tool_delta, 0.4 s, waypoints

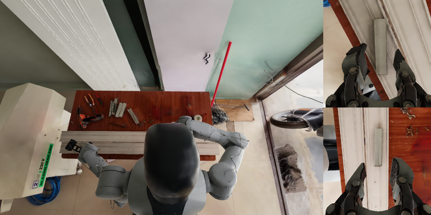R -14 1056 205, -54 84 0, 1 0 100, 45. L -561 1140 118, -48 85 21, 42 1 91, 44. Camera 1237, -2 94 35, 100 2 0

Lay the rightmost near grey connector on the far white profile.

R500500500500500500501 L519501477500502500502
